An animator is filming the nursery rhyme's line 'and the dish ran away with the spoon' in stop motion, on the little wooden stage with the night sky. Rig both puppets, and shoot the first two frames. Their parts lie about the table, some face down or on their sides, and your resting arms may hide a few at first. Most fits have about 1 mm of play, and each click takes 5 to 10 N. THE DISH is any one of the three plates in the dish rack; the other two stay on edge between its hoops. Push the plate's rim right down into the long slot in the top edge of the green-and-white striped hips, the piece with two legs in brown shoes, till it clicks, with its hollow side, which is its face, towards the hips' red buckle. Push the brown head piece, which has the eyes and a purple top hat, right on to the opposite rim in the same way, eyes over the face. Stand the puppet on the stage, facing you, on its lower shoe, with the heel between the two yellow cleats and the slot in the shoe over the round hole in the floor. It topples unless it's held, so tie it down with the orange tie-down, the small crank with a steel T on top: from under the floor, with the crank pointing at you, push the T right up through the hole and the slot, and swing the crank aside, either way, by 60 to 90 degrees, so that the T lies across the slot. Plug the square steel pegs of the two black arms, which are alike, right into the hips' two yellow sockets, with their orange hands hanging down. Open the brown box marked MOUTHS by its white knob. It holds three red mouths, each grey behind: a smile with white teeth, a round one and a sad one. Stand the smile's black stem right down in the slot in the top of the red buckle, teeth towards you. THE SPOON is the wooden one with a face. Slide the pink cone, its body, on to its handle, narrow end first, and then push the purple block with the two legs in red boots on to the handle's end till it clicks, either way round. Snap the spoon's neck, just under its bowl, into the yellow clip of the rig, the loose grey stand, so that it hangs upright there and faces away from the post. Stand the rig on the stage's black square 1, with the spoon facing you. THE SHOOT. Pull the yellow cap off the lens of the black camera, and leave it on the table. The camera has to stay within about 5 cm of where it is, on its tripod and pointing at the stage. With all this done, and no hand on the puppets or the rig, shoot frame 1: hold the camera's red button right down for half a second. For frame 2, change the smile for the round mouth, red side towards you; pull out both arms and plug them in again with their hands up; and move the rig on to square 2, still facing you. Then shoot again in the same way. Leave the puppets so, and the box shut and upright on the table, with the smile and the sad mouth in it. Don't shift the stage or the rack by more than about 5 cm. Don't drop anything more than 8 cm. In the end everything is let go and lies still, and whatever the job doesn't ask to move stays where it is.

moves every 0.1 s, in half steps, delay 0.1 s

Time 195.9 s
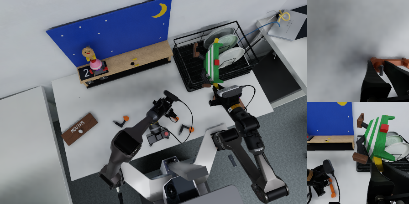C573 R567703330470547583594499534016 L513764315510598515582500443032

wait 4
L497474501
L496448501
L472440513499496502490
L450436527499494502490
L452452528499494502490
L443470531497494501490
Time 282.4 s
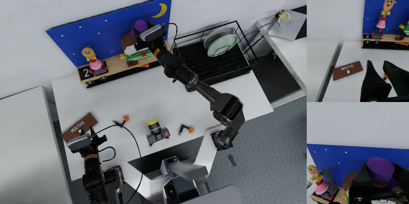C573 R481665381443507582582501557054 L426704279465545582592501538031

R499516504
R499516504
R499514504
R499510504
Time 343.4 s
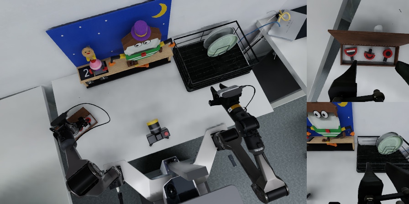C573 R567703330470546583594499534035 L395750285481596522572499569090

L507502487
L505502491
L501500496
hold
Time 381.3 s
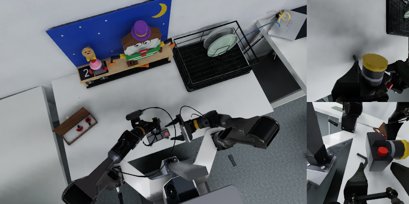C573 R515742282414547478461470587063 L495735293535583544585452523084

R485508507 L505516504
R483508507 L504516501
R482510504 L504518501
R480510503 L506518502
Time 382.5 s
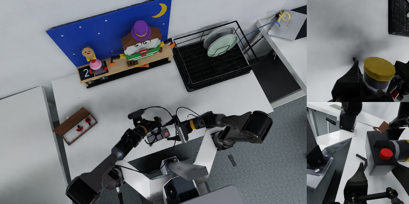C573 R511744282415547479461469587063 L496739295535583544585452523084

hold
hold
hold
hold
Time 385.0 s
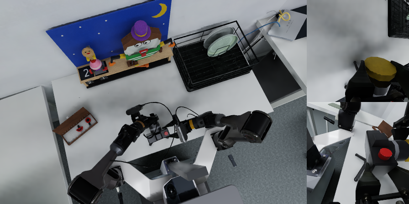C573 R511744283414548480462469587040 L494737300535583544585452523060

L495492515
L497492509
L497494508
L497494508
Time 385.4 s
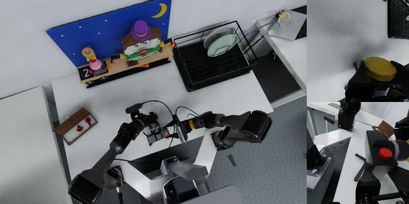C573 R511744283414548480462469587040 L493737301535583544585452523060

L497494508
L497494508
L498494506
L499496502
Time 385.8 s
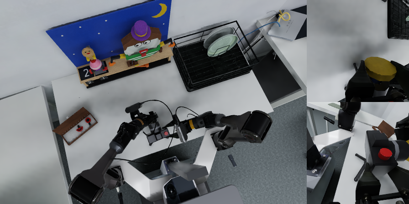C573 R511744283414548480462469587040 L493737301535583544585452523060

hold
hold
hold
R500500500500500500523 L497470501
R500500500500500500523 L495440502500502500490
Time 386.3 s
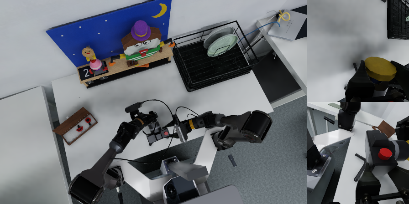C573 R511744283414548480462469587041 L493736301535583544585452523060

R500500500500500500520 L492416504
L493432502
R512490508 L481436493502502505490
R528482512 L470434489502500507490
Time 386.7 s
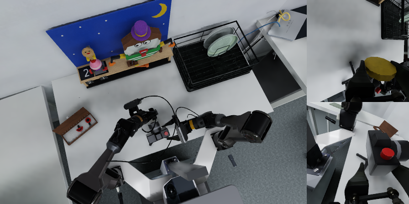C573 R511744282415548479461468586062 L493725302536583543585452522060

R540476514 L462420487501500509490
R533484509 L470438489502498507490
R528490523499512496500 L452470481495496513490
R529494540505522493500 L431498472488494521490
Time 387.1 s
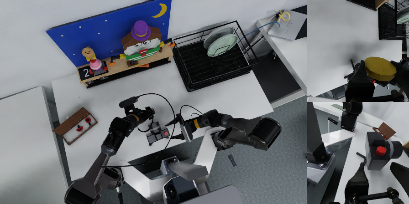C573 R516741283415548479460467586062 L489715301534584543586454522060

R526496547505526491500 L426506470488494523490
R522502552508530490500 L436530476484494522490
R517504555507532492500 L449552482483496519490
R515502560509534493500 L457574485480498521490
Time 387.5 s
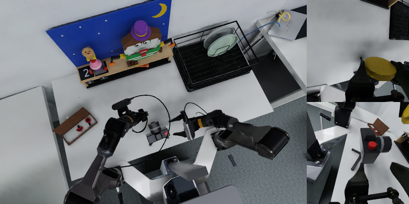C573 R520740288414550490469464588062 L479717297524590537589465528060

R510502550506528494500 L467566486483500517490
R511496553506530496500 L471570486481500517490
R512492555505534498500 L472574484482500515490
R514488562507536498500 L471586481480500516490
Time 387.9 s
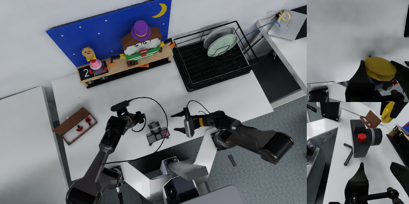C573 R522740295415553504480460589062 L474727294516595527591475532060

R510490550503530499500 L475568487485500514490
R514488551504530501500 L476568485485500512490
R516480557504534501500 L475572481483500513490
R521476562506536502500 L473580476480502514490
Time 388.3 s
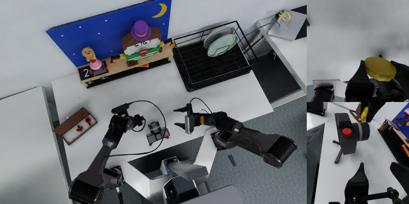C573 R524738303417553521495457590062 L471740291510598515592486535060

R526472566506540502500 L470584470478502515490
R527464567507540505500 L470582466478502514490
R526462566506540506500 L471576467480502514490
R533456569506544508500 L479550476488502511490
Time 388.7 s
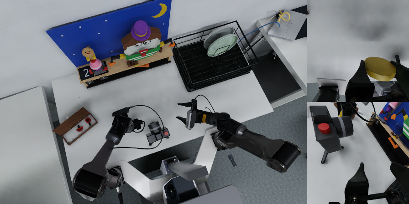C573 R528734312423551538512453588062 L467753285503600501593497536060

R541448571506548508500 L487526489494502506490
R533458556504536508500 L492510497
R540458554500538506500 L494508498
R550456556500542506500 L494506498
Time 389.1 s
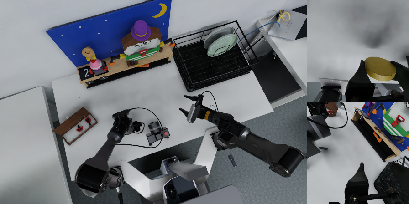C573 R534729319430547553530451582062 L466755284501600498593499536060

R547460553500538506500 L494506498
R549452547499540510500 L494504498
R554442544497542516500 L494504498
R543450534497534516500 L496502499
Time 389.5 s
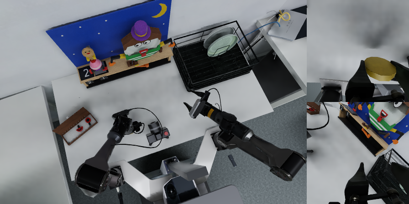C573 R541722326440544567547452574062 L465756284501600499593500536060

R547452529495534515500
R558446529494536517500
R573440528490544518500
R578438519486546523500
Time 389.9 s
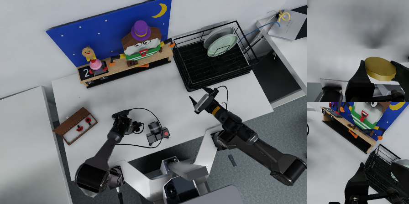C573 R548715330448540575562458566062 L465756284500600499593500536060

R557456512488532517500
R552460501488528517500
R546460497487526519500
R544458494487524519500
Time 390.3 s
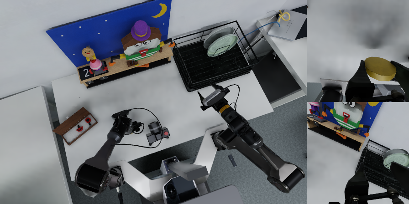C573 R557708331458541581577469555062 L465756284500600499593500536060

R541462493486524521500
R535468491486522521500
R529474491486518521500
R524478493488516517500
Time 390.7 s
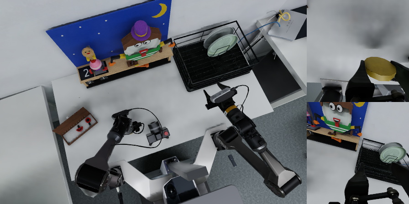C573 R563703329464542583587482546062 L465756284500600499593500536060

R520486498488514515500
R516494503488514515500
R515500505488514515500
R514502507488516515500
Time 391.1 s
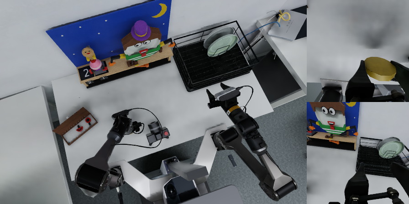C573 R565703329467544583591491541062 L465756284500600499593500536060

R512502508489514513500
R508500507493508508500
R504498506494504504500
R501496503
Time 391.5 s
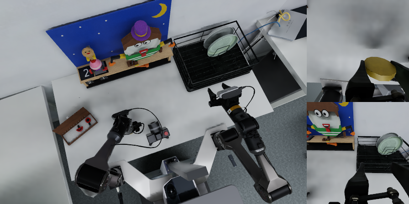C573 R567704330470546584594497535062 L465756284500600499593500536060

R499496504
R499494504
R501494503
R501496503
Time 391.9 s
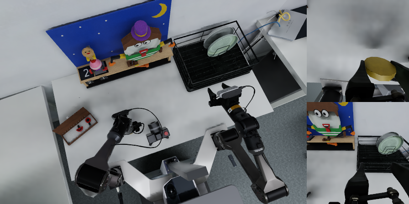C573 R567703330470546583594498535062 L465756284500600499593500536060

hold
hold
hold
hold
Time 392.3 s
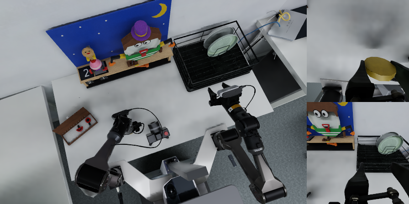C573 R567703330470547583594499535062 L465756284500600499593500536060

hold
hold
hold
hold
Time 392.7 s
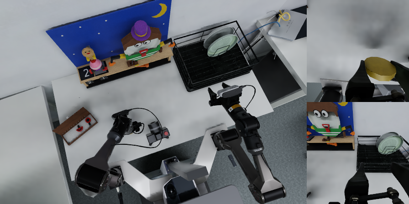C573 R567703330470547583594499535062 L465756284500600499593500536060

hold
hold
L500512500
L500522500
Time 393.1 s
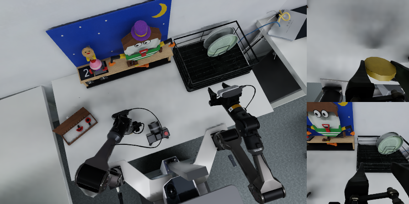C573 R567703330470547583594499535062 L465756284500600499593500536060

L499526502
L501524503502502501490
L501520504
L501518504
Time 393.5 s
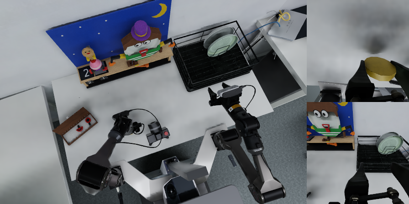C573 R567703330470547583594499535062 L465760284500600498593501536060

L501514503
L501514503
L502514501
L502512501
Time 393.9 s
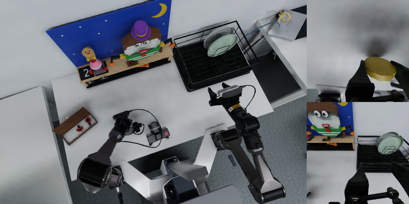C573 R567703330470547583594499535062 L465762284500600499594500535060

L502506501
hold
hold
hold
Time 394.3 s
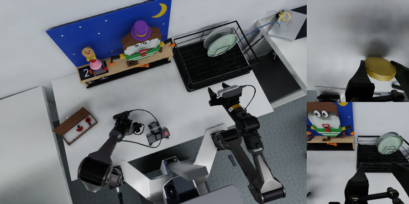C573 R567703330470547583594499535062 L465763284500600499594500535060

R472490495489492507460 L500500500500500500525
R443482488476484515460 L501500498500500500525
R420478480466478520460 L500474500500500500521
R413480476463478521471 L500448500
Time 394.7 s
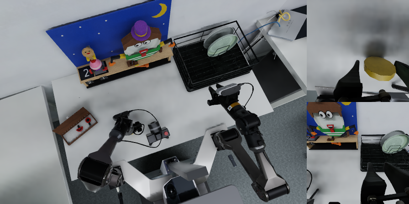C573 R560700329461553576591508541016 L465763284500600499594500535083

R443490482475486512484 L500452500
R445496476473488510500 L490440505510500497500
R438498472470486508500 L479430512517500495500
R447498475475488506500 L479440512516500497500
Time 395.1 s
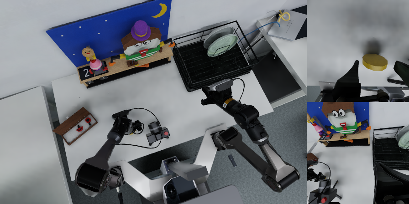C573 R549699325451561562586522547000 L464754285501600504594497535083

R445502470473488503500 L471440515522500497500
R437506461469486504500 L462440518529500497500
R445508464471488503500 L462448517529500497500
R445512457472490501500 L461450510528500499500
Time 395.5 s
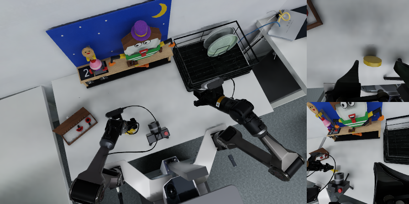C573 R540699320445569548582531549000 L459745288503598517593491535083

R441516450471488498500 L458450511532500500500
R441516450471490498500 L460450511532500500500
R446522447472490495500 L460450511533498503500
R448526442473490493500 L461448508532498505500
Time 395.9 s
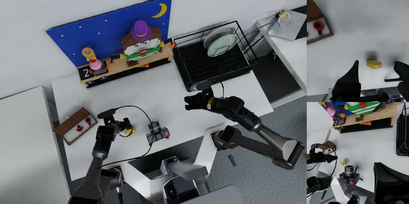C573 R531702313443575534579538548000 L453739289503595531593487534083

R448530437471490492500 L459446507534498506500
R452534432474492489500 L459446503533498507500
R455536429474492489500 L460446501533498509500
R458538426475492487500 L460448499532498511500
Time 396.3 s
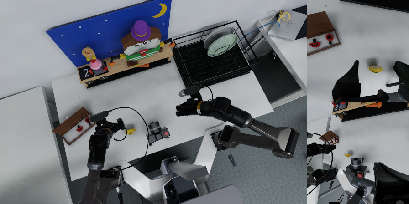C573 R521708302447583516579541546000 L446730289498588548593484532083

R475524451484496490500 L473462499523498508500
R477528450486496491500 L473462497522498510500
R479534440485494488500 L470458494524496510500
R476542428484494486500 L465450492529496514500
